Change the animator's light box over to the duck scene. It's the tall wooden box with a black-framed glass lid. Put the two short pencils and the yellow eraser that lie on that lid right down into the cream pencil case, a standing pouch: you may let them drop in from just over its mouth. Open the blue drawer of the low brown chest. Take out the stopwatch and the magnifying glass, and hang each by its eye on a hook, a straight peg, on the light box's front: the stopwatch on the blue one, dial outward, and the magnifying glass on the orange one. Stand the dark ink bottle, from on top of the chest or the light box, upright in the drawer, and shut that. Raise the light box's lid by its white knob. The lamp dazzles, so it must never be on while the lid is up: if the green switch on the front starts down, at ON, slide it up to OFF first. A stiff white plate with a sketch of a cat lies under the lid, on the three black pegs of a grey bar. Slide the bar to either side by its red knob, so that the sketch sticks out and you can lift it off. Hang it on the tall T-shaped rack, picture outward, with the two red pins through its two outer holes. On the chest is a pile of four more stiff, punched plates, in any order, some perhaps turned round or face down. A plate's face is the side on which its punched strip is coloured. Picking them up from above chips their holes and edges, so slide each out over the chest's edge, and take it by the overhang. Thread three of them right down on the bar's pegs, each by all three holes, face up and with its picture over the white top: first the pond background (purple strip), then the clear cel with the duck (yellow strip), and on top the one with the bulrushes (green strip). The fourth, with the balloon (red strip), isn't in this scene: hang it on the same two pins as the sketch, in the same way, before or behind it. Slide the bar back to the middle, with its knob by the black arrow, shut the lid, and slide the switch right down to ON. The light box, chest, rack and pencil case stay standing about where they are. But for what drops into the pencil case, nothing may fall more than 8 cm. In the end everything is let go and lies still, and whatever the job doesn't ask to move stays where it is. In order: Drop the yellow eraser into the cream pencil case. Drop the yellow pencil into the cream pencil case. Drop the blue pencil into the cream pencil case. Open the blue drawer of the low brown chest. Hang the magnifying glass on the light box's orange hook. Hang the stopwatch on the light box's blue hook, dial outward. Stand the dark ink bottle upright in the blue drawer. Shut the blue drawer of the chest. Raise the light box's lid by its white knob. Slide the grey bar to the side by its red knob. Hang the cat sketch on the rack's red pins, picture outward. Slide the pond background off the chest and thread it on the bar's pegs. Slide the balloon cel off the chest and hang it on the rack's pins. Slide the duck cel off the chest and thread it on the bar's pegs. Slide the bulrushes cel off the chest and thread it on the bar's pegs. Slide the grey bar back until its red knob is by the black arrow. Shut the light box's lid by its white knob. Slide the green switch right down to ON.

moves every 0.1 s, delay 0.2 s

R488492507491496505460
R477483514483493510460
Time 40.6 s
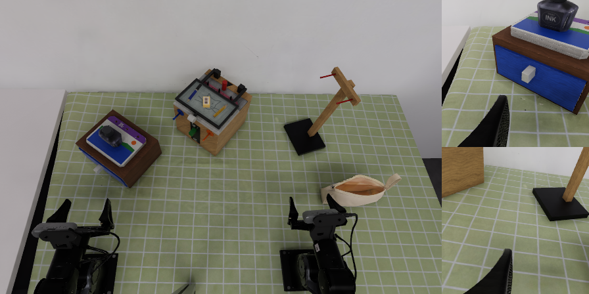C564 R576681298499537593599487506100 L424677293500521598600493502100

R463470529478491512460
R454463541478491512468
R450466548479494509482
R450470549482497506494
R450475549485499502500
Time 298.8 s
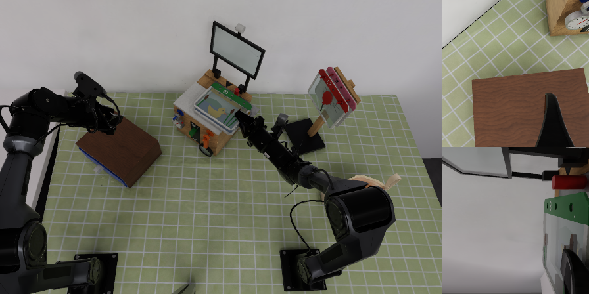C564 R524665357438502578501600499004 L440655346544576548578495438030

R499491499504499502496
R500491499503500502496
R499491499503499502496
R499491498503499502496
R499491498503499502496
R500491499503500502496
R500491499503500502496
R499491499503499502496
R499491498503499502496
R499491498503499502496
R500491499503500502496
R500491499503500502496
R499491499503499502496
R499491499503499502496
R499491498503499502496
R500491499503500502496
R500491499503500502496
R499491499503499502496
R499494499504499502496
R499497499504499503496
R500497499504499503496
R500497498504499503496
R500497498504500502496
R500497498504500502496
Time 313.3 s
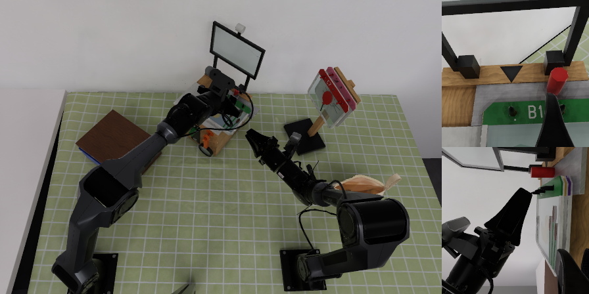C564 R533668344436501577502600499013 L520661373553550569580498440030

R500497500
R500498500
R500498500
R500498500
R500498500
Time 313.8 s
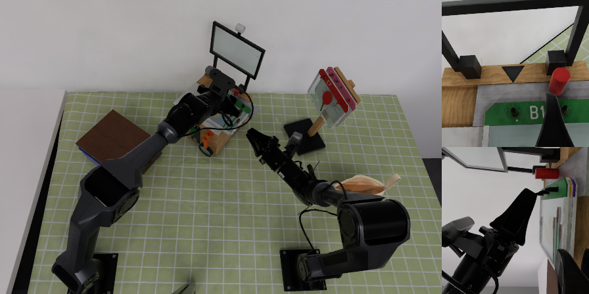C564 R533668344437501577501600500013 L520661373553550569580499440030

R500498500
R500498500
hold
R499498500501500500500 L505505507
L509509513501499499500
L510511515
L508511513
L507508510
L505505508
L503503506
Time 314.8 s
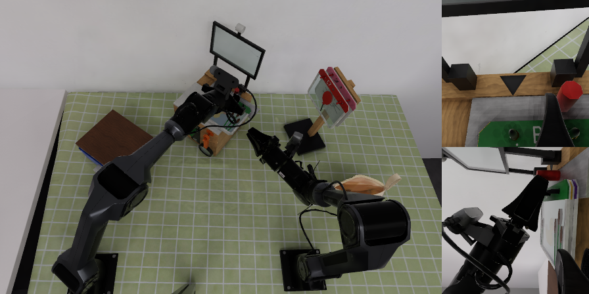C564 R533668344437500578501600500013 L523665378552549570580499440030

L502502504
L501501503
L501501503
L501501502
hold
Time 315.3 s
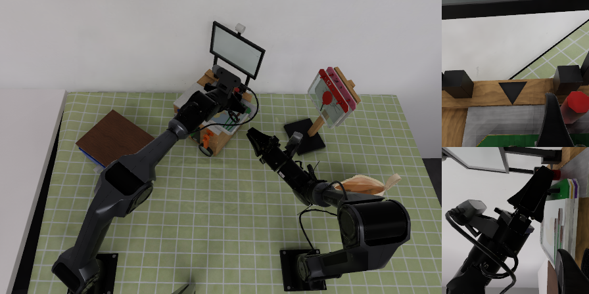C564 R533668344437500578501600501013 L525667380552549570580499441030

hold
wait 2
L499499500500500500495
L499499501500500500495
L499499501500500500490
L499499500500500500490
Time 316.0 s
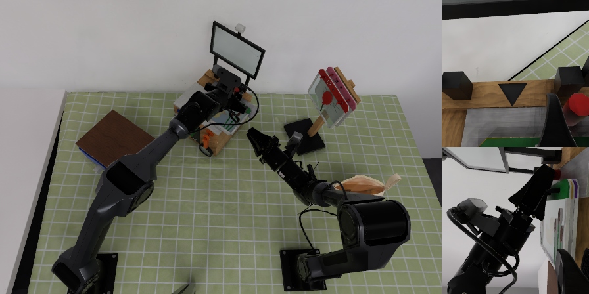C564 R533668344437500578501600501013 L525667380552549570580499441026

L499500500500500501490
L499500500500500501491
L500500500500500500493
L500500500500500500495
L500500500500500500495
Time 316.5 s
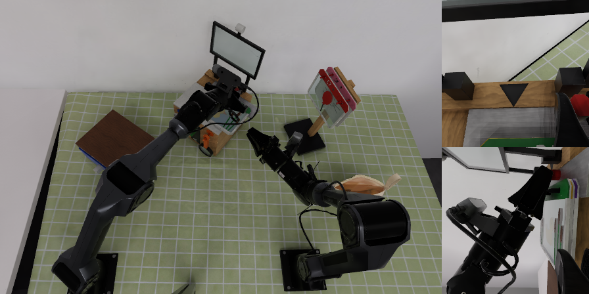C564 R533668344437500578501600501013 L525667380552549570580499441015

L500500500500500500505
hold
hold
hold
L492500506
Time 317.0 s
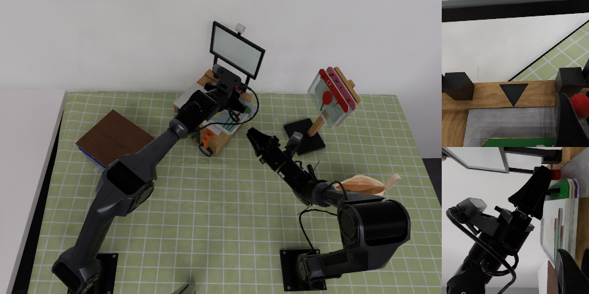C564 R533668344437500578501600501013 L525667380552549570580499441015

L485500512
L482500514
L478500517
L476500518
L476500518
L479500517
L481500515
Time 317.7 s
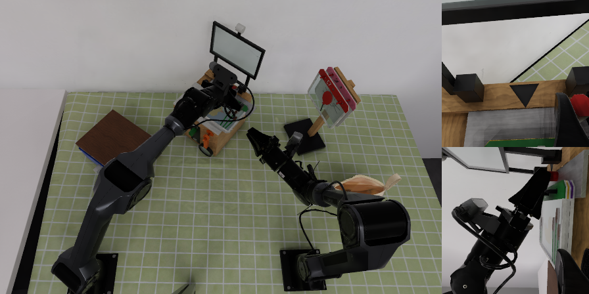C564 R533668344437500578501600501013 L522667383554549568579499438015

L482500514
L483500513
L483500513
L484500513500497500500
L484500513500497500500
